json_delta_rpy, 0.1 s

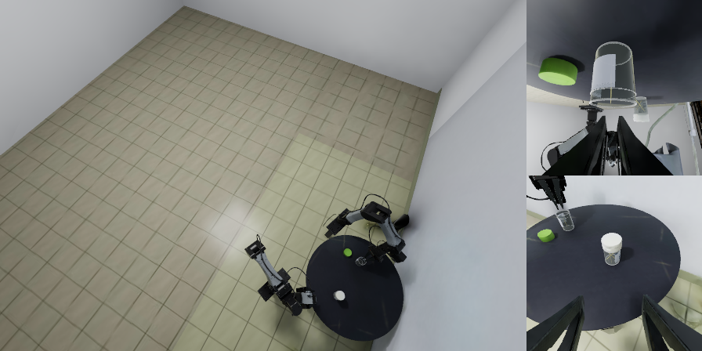R 195 -199 528, 54 70 -46, 79 -61 1, 60. L 258 203 478, -16 -69 -70, 98 -22 -1, 14. Camera 40 -434 2056, -36 30 -88, 65 76 0

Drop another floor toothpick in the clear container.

{"right": {"grip": 0.62}, "left": {"position": {"x": 0.1, "y": 0.1, "z": 13.4}, "rotation": {"roll": 0.0, "pitch": -0.2, "yaw": 0.0}}}
